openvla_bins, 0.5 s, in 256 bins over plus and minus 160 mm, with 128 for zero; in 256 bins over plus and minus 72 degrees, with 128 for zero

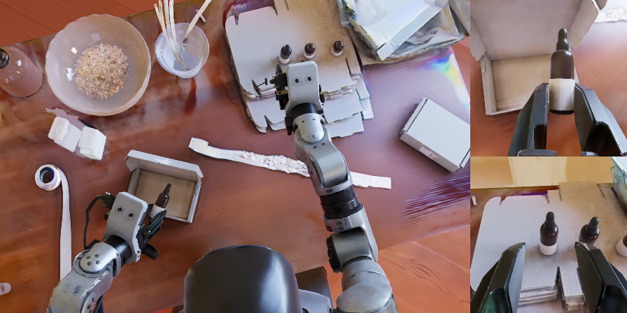R 102 -160 965, -13 -80 58, 99 -15 2, 38. L -136 96 926, 45 -46 77, 87 41 -27, 19. Camera 1029, 0 -16 -99

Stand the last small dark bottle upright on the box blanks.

128 128 128 128 128 128 119 143 93 101 167 123 144 22
